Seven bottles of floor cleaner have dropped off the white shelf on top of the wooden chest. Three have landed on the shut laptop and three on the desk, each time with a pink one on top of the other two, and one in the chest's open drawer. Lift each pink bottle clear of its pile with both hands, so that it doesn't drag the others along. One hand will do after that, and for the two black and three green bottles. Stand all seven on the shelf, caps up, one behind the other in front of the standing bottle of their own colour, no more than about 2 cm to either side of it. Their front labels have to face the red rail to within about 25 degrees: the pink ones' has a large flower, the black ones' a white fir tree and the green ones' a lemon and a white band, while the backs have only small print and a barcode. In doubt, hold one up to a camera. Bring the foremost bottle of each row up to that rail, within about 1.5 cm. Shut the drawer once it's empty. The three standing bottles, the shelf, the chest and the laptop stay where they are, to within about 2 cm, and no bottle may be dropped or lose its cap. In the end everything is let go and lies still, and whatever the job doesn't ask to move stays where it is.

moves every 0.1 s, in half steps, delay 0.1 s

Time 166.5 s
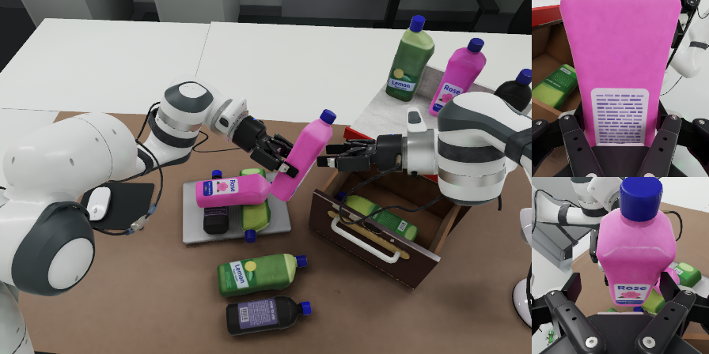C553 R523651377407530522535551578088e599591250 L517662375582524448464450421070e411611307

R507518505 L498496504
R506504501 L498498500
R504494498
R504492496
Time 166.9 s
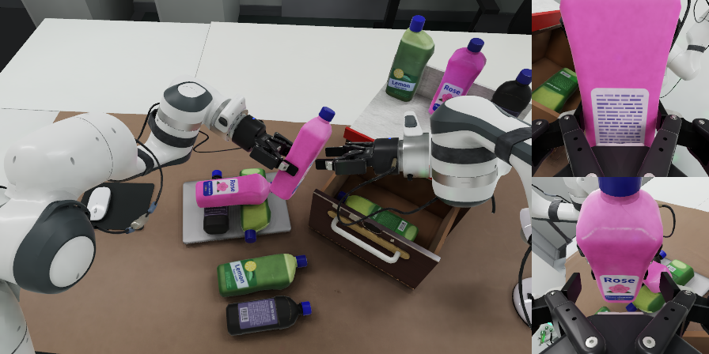C553 R524654378408531524537550579088e598591252 L517661376582523448464450421070e411612308

R501492494
R499492494
R499492494
R501494494
R502496496
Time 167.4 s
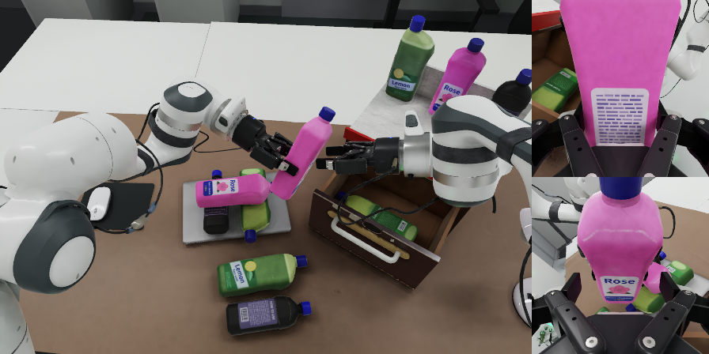C553 R524653378408531524537549579088e599591252 L517661376582523448464450421070e411612308

R502500496
R502502496
R502504496
R502504496
R493502507498500502500
R484500520
R474498526
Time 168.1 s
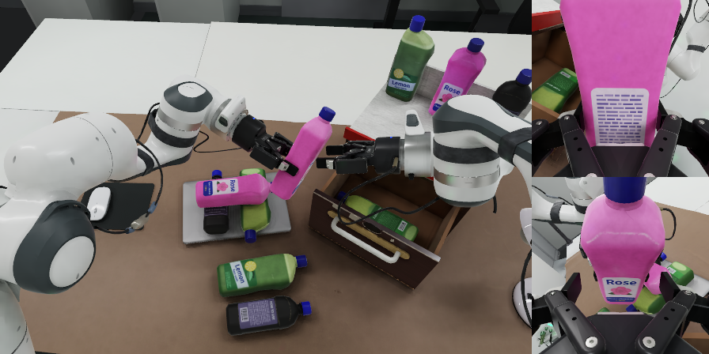C553 R524653378408530524536549579088e599591252 L517661376582523448464450421070e411612308

R465496533498500502500
R459496540
R454496546
R456498544
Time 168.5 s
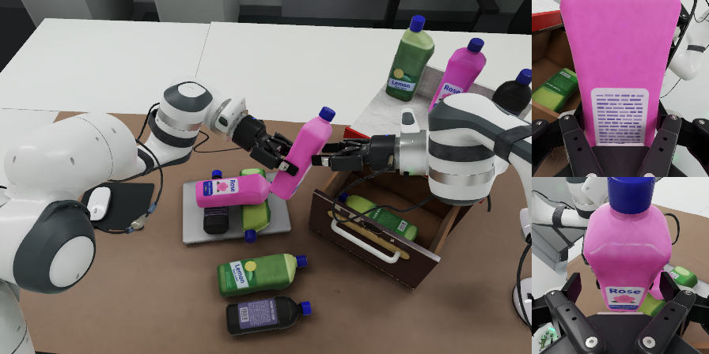C553 R520651379407529524536549579088e598592253 L517661376582523448464451421070e411612308

R458498542
R465498537
R473500533
R480500528498502500463
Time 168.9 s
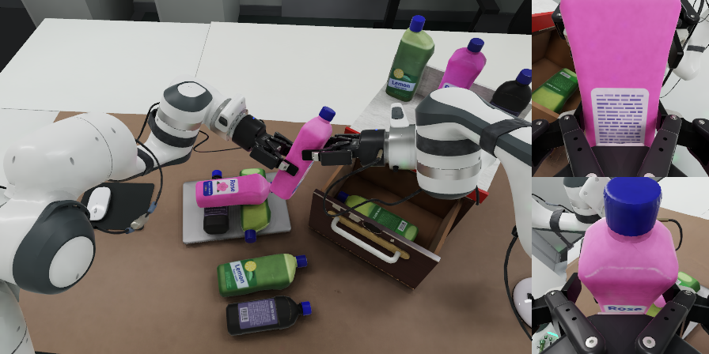C553 R516650382407529524536549579088e596592255 L517661375582523448464451421070e411612308

R486502525498502500463
R493504517498500500464
R492502503498498502476
R496502498498498502477 L502502502
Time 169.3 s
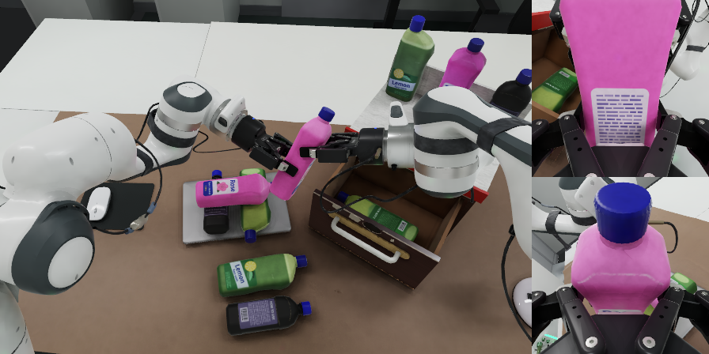C553 R516651383408530525537549579074e596592256 L517661375582523447464450421070e411611308

R501504494498498502477 L502502502
R501504494 L504502502502500500518
R501504494 L504502502502500500518
R498502498 L502500504502500500518
R494498505 L500502504502500502510
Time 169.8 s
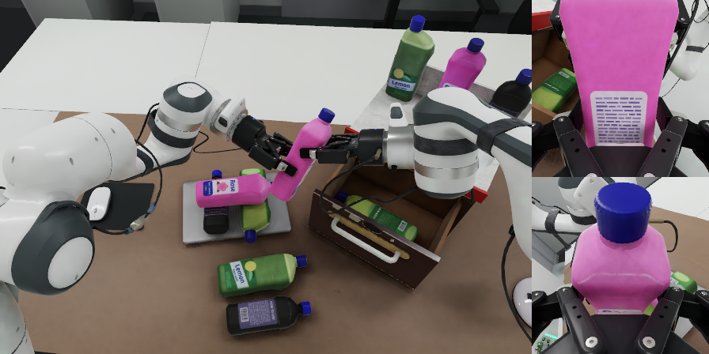C553 R516653382408530525537550578074e596592256 L517660375582523448463451421088e411611307

R498484504 L495510511
R502476500 L491514517
R513478491 L478510524
R522478482 L465506531
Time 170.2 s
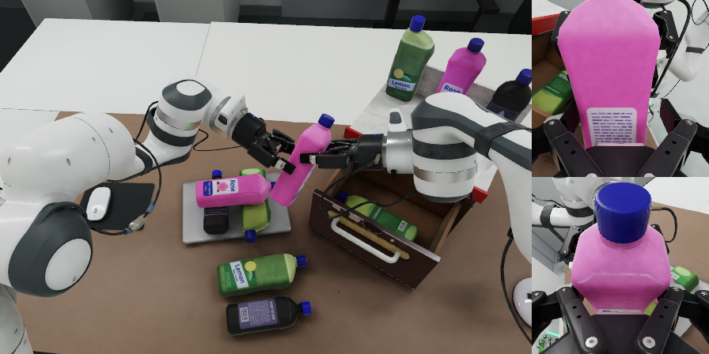C553 R517655381408531524538551577074e596592255 L517659375582523448464451421088e411611307

R540474472502500502490 L447500535
R555468463 L431494534
R562460472500508496490 L415494536501502506500
R564456480497514490490 L405498537505502510500
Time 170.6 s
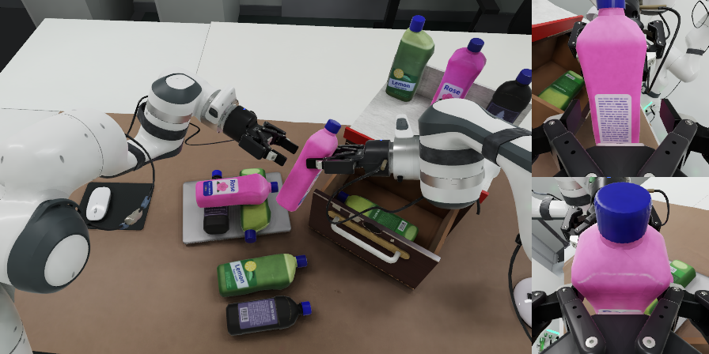C553 R522656379409531526540552576074e598591252 L510656381584523450466452420088e409611307

R549456488495514490490 L422506525505502512500
R551446505491520487490 L417510514507502513500
R556440523488526483490 L412514502510502517500
R546444524491522485490 L425516497507502515500
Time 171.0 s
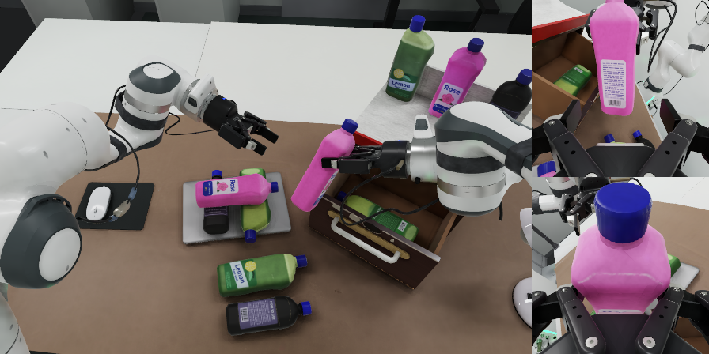C553 R531654379415539534551552569074e601591245 L499654386584528453470453417088e405609306

R549436536493526485490 L423518489507502515500
R552430547491528485490 L422522481507502515500
R544436546493526487490 L432526478505502514500
R547428556493528485490 L428526476507502511500
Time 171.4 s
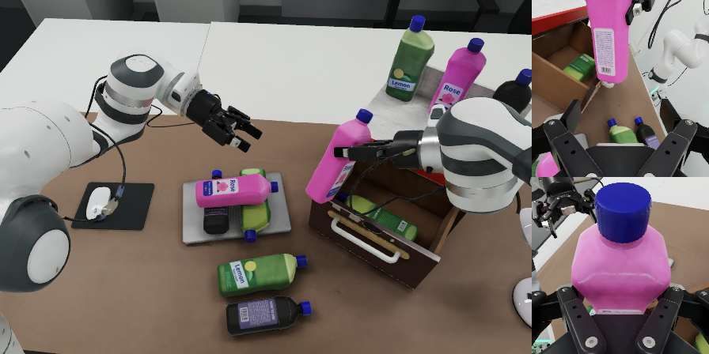C553 R539650383424548543564551557074e601591242 L490653386583535456474455415088e403607303

R554428561492532483490 L421526475507502513500
R545434554495526486490 L430528476507504511500
R550430560497530486490 L425528473509504511500
R556432563496534482490 L419528471509504511500
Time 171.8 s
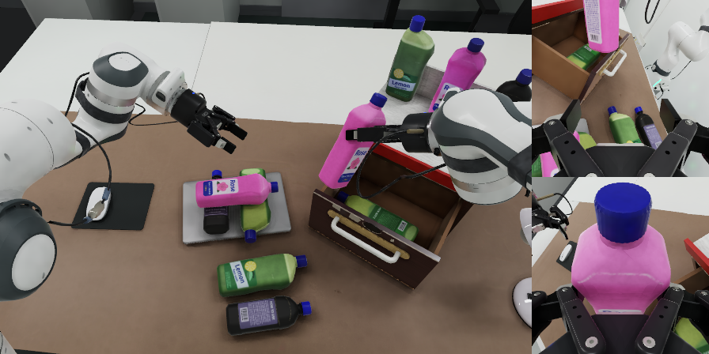C553 R546645389434556551575548545074e600591241 L482653385582540459478456413088e401604299

R547440556497528484490 L431528472507504509500
R552438560497532484490 L423526471509504511500
R562438563496536482490 L415526470509502513500
R551448556499528486490 L431526472507504511500
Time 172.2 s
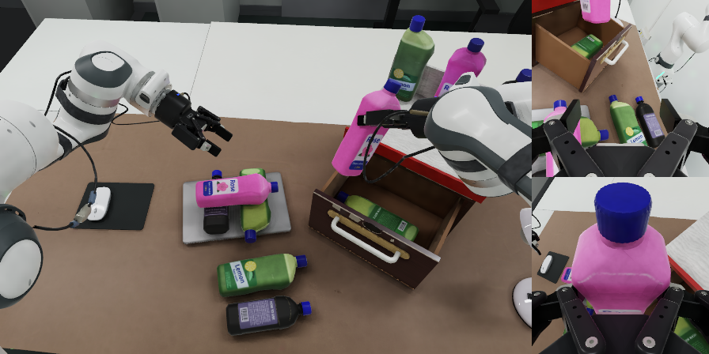C553 R555641394449563558586542530074e598591241 L473654384581545462482458411088e399601294

R555448557501532484490 L423524473509504511500
R564452560500536482490 L417524471509504513500
R576454565502544478490 L407526470509504515500
R582454567502546478490 L399524469509502515500
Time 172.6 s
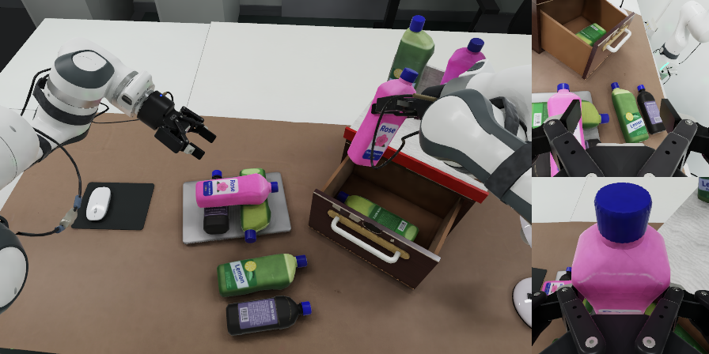C553 R564638398465569564593535513074e596591241 L464654383579551466486461409088e397599289

R584458565504548476490 L397522467509502515500
R586462561506548475490 L397522467510502517500
R586466559510546475490 L399522467510502517500
R587470554510546477490 L401522467510504517500
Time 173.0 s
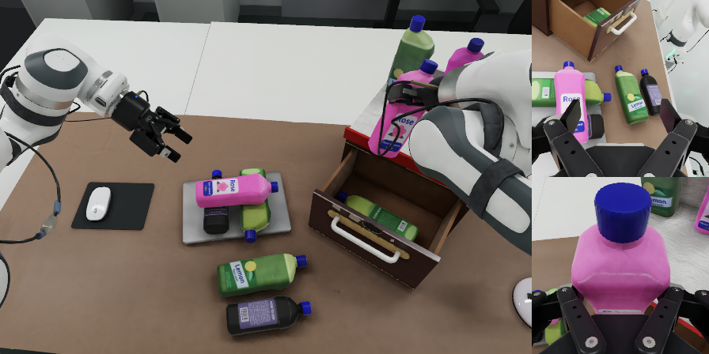C553 R576637403490572569597523490074e593591242 L450654381576558471492464407088e394597284

R587476552512546477490 L401522469510504517500
R587478550514546475490 L401522471510504517500
R585482551518544474490 L401520471510504517500
R585484551518544474490 L401520473508504517500
